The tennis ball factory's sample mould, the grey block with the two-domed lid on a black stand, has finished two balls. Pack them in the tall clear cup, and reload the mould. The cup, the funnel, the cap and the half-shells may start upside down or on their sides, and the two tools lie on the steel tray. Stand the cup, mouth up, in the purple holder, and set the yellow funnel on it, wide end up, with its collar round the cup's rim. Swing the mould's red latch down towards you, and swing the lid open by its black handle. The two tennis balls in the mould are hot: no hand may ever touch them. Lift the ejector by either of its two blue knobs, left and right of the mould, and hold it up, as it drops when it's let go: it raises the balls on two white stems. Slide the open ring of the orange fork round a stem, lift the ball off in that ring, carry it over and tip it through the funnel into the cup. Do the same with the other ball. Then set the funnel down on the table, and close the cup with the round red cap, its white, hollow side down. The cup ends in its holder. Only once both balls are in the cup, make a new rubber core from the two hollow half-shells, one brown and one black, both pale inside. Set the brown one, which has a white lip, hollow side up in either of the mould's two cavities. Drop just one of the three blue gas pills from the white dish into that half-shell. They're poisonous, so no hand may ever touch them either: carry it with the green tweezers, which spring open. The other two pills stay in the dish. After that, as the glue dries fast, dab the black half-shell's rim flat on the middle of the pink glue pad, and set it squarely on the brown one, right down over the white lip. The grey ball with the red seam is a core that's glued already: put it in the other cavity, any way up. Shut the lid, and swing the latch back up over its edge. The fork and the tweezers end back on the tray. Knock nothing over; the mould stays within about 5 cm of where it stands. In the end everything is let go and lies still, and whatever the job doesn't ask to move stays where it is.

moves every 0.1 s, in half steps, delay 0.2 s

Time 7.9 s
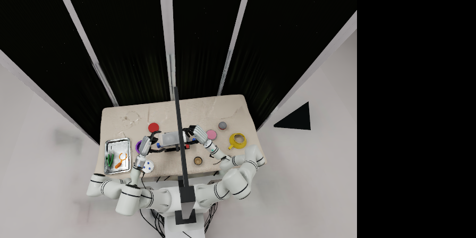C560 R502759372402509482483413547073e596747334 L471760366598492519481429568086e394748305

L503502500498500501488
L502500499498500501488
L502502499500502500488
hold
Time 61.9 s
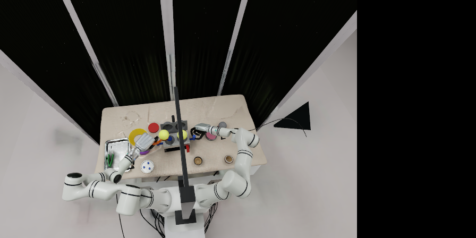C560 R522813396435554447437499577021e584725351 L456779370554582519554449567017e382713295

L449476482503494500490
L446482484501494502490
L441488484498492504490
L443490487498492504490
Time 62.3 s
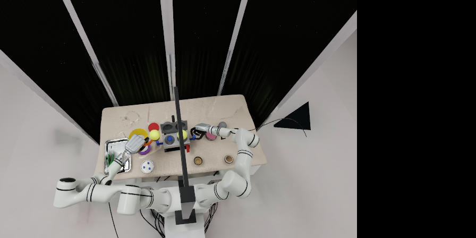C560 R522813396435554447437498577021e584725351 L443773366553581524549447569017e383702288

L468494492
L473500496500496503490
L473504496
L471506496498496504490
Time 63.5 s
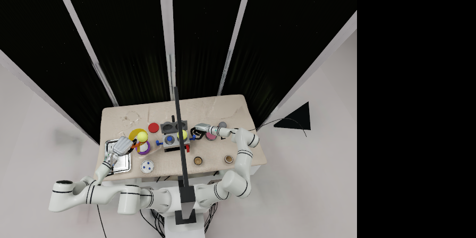C560 R522813396435554447437498577021e584725351 L427774363548584524546452575017e384696284

hold
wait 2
L494500502493500488490
L489498506484500474490
L486498509483502473490
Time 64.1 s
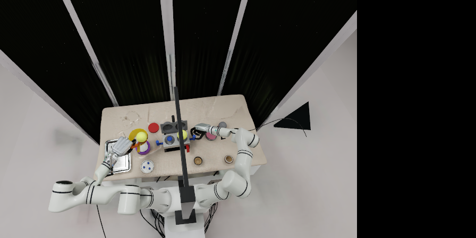C560 R522813396435554447437498577021e584725351 L426774363551583522543453577017e384696285

L491498508484502471490
L492500506483502470490
L495500507483502470490
L493500508484502471490
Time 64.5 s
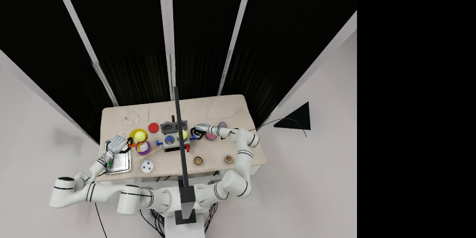C560 R522813396435554447437498577021e584725351 L423773365569571512532455583017e384697289

L495502507483502470490
L494504505483502470490
L495504504483502470490
L497506505483502470490
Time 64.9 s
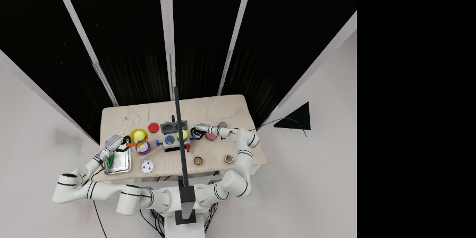C560 R522813396435554447437498577021e584725351 L421774366584555503522460589017e383703293

L497506505483502470490
L498508504483502470490
L497508503483502470490
L497508503482502468490
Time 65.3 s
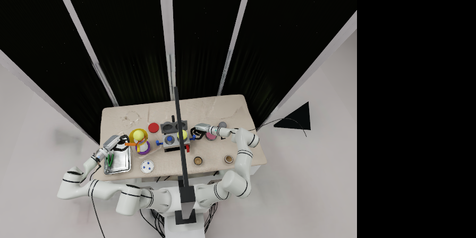C560 R522813396435554447437498577021e584725351 L419774367593537498515467593017e383710297

L497510503483502470490
L503508500492502484490
L506504498
hold
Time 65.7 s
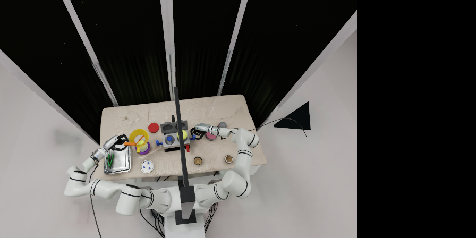C560 R522813396435554447437498577021e584725351 L418776368599516494509477597017e383719301

hold
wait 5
L516490497509502505490
L532478495517502512490
L554470490528502521490
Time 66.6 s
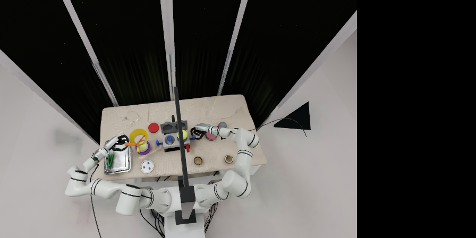C560 R522813396435554447437498577021e584725351 L420776368598517493511474596017e383718300

L570472487534504529490
L580494481531506532490
L582516480529504536490
L586534476523506535490
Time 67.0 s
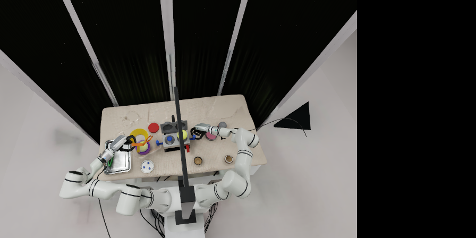C560 R522813396435554447437498577021e584725351 L435772365592538496522455587017e383711297

L586542479522506534490
L585554485521508535490
L590558487519508533490
L589558495521510532490
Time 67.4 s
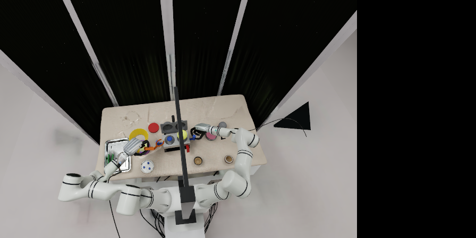C560 R522813396435554447437498577021e584725351 L453781360578563501541448575017e382714295

L587560499520510530490
L575550506517508527490
L566540508515508521490
L543526509510506515490
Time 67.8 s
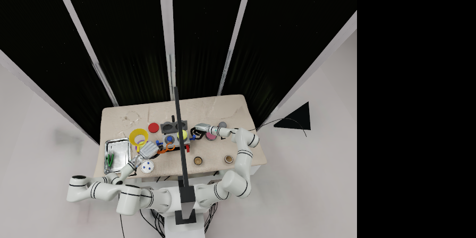C560 R522813396435554447437498577021e584725351 L470793360560580508559449562017e383726297

L528516506505504509490
L512504506
L506500501
hold
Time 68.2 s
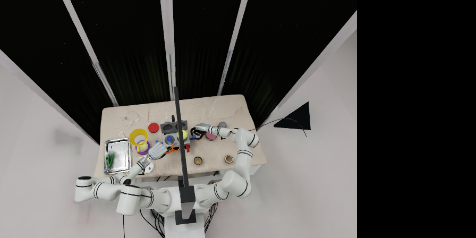C560 R522813396435554447437498577021e584725351 L476797362554584511565451558017e385734298

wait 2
L504502517
L508504535
L508504542
L510504541
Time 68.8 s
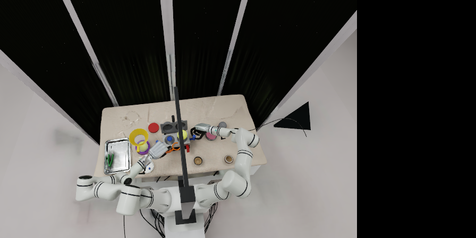C560 R522813396435554447437498577021e584725351 L477797365554584511565451558017e386735300

L515504534
L518502529
L520502522
L519502520
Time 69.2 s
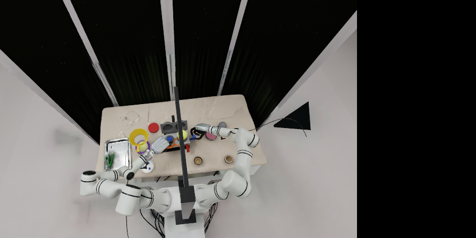C560 R522813396435554447437498577021e584725351 L479798372554583511565451558017e389736305

L521502519
L521500519
L522500518
L521500519
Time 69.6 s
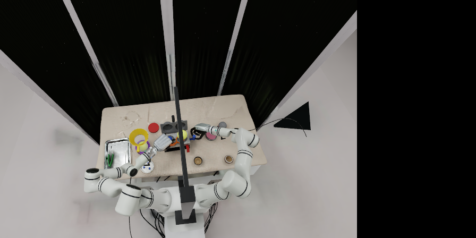C560 R522813396435554447437498577021e584725351 L484798377554584511565451558017e391739309

L512486511
L505472503
L498464501
L497466503
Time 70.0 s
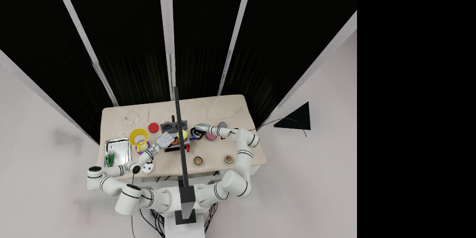C560 R522813396435554447437498577021e584725351 L487795379554583511565450558017e392739311

R500516500 L494466502
R499532498 L493466501
R499538498 L466466496502498499490
R499538498 L443468490502494499490
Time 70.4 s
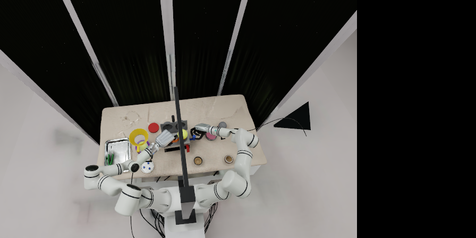C560 R522816396435555447436498577021e583728351 L486788379554583511565451558017e390734309

R499536498 L427474487504492502490
R499532498 L432472486504492499490
R499526498 L443478490506492501490
R499514498 L443478487504492502490
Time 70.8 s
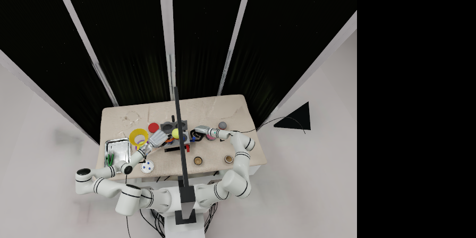C560 R522823396435555447436498577021e581735350 L474782376556582513561449560017e385726302

R499504498 L436474482502492499490
L443478487503494500490
L445480486504494502490
L439476482504492499490
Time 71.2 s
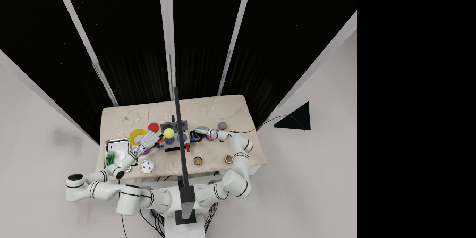C560 R522825396435555447436498577021e580737349 L463778373555582517557448563017e382717295

L443480484503492500490
L442484485503492503490
L435484483501490502490
L442486485501492502490
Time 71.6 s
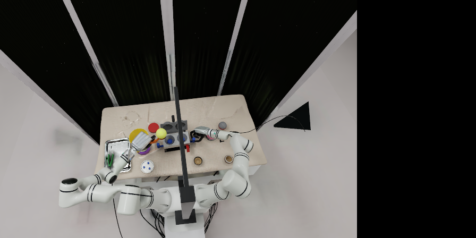C560 R522825396435555447436498577021e580737349 L452773370555581521554446565017e381709288

L442492485500492503490
L439496485500492503490
L442498485500492503490
L467498491
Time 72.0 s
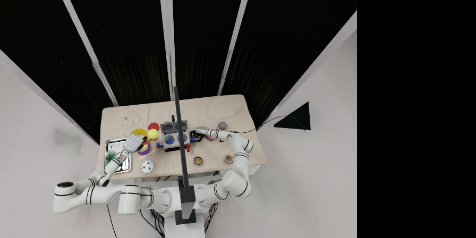C560 R522825396435555447436498577021e580737349 L440772367553581524550447569017e382703284

L474502493500496503490
L472504494497496503490
L472506494497496503490
L478504495
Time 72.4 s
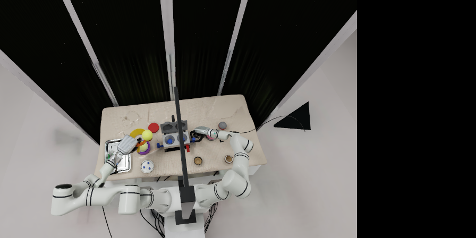C560 R522825396435555447437498577021e580737349 L433772365551582525548448571017e383700282

L481504495498496501490
L482502497
L485502497
L485502497498498501490
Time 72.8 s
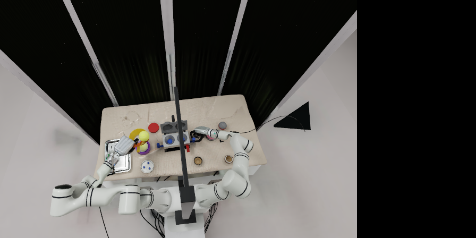C560 R522825396435555447437498577021e580737349 L430773364550583525547449572017e383699281

L485502497
L487502497
L493500498
hold
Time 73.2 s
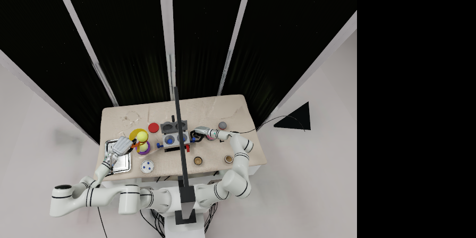C560 R522825396435555447437499577021e580737349 L427774364549583525546450573017e383699281

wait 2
L494498502493498488490
L489498506484498474490
L488498507483500473490
L491498508484502471490
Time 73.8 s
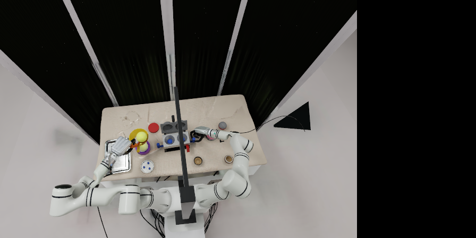C560 R522825396435555447437499577021e580737349 L425774364557579521540451577017e383699282

L493500508483502470490
L493500508483502470490
L493500508484502471490
L492502506484502471490
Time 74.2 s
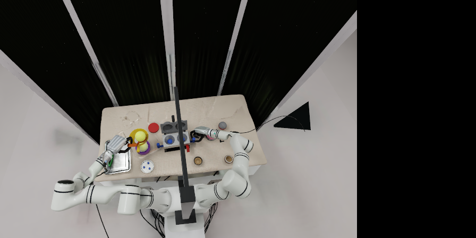C560 R522825396435555447437499577021e580737349 L423773366574566511529454584017e383701287

L494504505483502470490
L495506507483502470490
L495506507483502470490
L497506505483502470490
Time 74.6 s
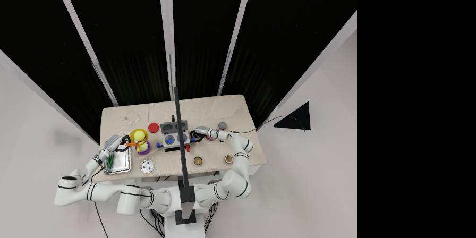C560 R522825396435555447437499577021e580737349 L421774367586551504520459589017e382706291

L498506504483502470490
L498506504483500470490
L497508505483500470490
L497510505483502470490
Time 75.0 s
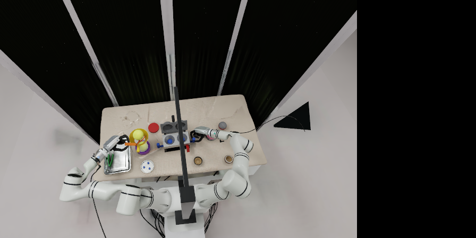C560 R522825396435555447437499577021e580737349 L419775368596527498511469594017e382715296

L501506502491502482490
L504504499
hold
hold
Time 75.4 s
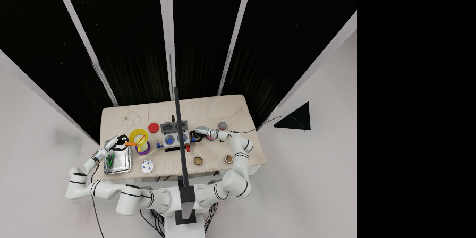C560 R522825396435555447437499577021e580737349 L418776368599514496508475596017e383722299

hold
hold
R500500500500500500524 L491492495505498506490
R500500500500500500524 L480482488509494511490
R500500500500500500514 L455472480515488521490
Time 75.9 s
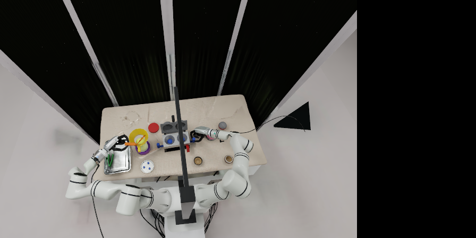C560 R522825396435555447437499577023e580738349 L418776368599515496508474596017e383720297

R502500499500498500505 L440468474520486528490
L434478469520484530490
R500502497 L439488467520484530490
R508496501 L442506467517484530490
